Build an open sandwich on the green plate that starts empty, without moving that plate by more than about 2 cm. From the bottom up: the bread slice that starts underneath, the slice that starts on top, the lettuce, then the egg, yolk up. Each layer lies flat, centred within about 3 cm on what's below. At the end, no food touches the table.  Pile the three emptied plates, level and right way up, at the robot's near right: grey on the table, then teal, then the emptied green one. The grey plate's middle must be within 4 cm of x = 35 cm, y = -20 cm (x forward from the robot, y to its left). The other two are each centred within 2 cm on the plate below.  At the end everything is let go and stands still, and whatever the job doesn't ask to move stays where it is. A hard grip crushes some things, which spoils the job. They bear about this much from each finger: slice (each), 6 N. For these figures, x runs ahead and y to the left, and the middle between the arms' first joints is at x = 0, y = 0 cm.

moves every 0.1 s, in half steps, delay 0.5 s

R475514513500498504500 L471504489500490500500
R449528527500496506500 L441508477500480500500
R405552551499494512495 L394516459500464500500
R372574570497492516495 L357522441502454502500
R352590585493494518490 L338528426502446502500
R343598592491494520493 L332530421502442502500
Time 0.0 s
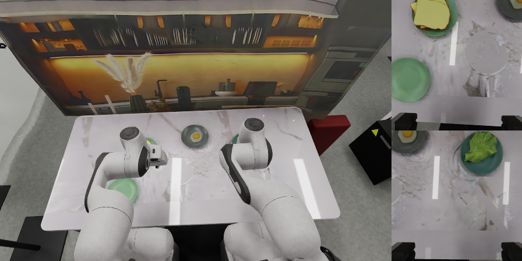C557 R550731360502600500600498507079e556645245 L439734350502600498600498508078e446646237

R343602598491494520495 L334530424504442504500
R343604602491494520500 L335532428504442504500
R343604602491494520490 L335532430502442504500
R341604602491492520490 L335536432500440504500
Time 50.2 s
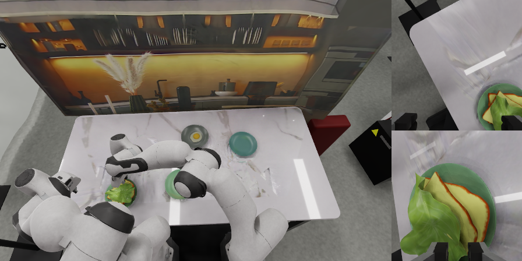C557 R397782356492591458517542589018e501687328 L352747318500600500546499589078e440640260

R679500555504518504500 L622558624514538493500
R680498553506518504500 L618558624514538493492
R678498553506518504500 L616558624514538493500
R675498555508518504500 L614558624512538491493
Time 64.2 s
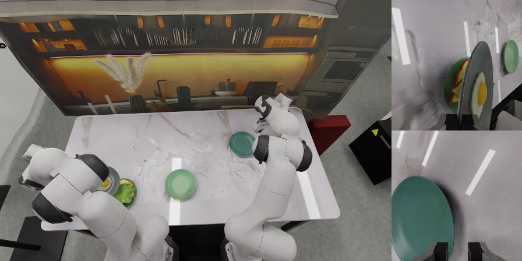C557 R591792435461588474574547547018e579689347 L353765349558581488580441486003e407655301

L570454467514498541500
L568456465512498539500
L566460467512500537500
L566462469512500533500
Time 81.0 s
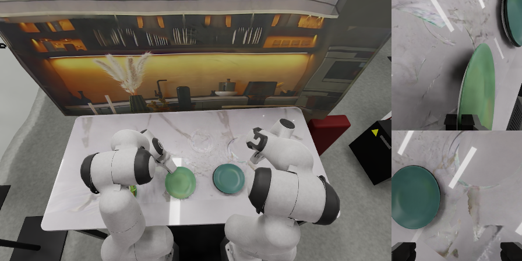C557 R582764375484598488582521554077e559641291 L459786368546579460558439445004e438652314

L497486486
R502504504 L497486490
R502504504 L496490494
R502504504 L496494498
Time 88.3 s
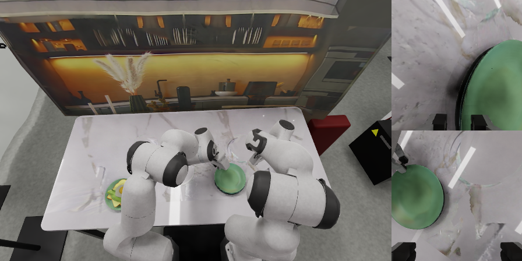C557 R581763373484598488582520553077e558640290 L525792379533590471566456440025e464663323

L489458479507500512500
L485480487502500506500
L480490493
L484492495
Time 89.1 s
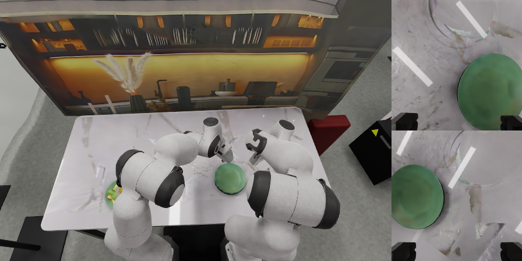C557 R581763373484598488582520553077e558640290 L523771382515598487572480433076e463651308

L496494496
L498496496
hold
hold
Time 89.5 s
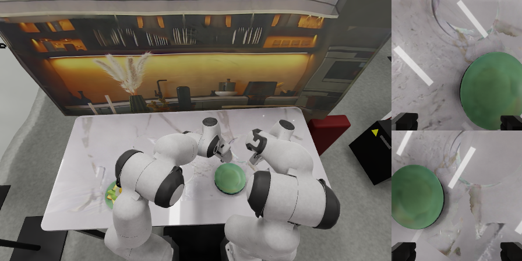C557 R581763373484598488582520553077e558640290 L522770382515598488572481434076e463651307

hold
hold
hold
hold
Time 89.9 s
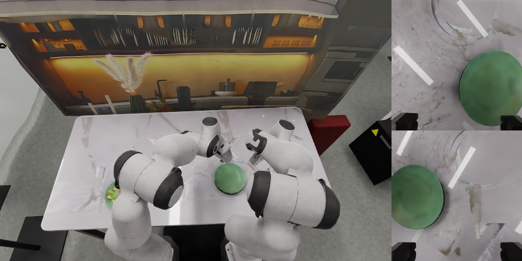C557 R581763373484598488582520553077e558640290 L522769381514598487572481434076e462650306

hold
hold
hold
hold
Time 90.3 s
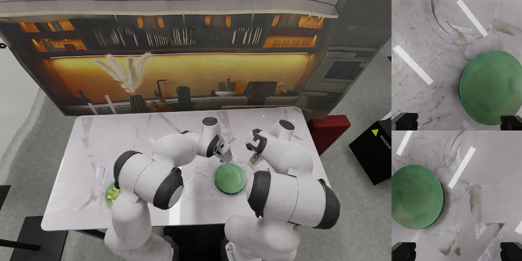C557 R581763373484598488582520553077e558640290 L522769381514598487572481434076e462650306

hold
hold
hold
hold
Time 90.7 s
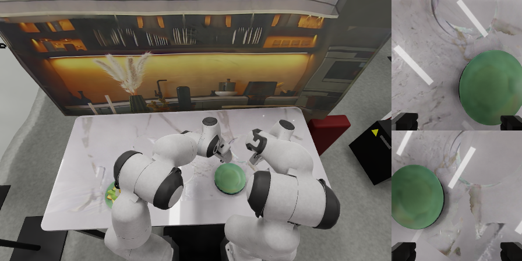C557 R581763373484598488582520553077e558640290 L522769381514598487572481434076e462650306

hold
hold
hold
hold
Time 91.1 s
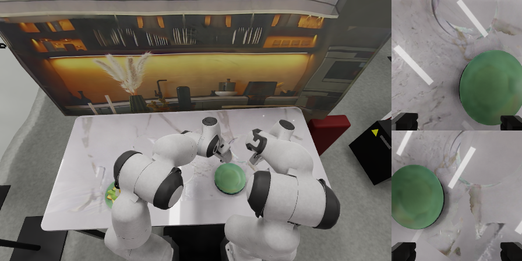C557 R581763373484598488582520553077e558640290 L522769381514598487572481434076e462650306

done
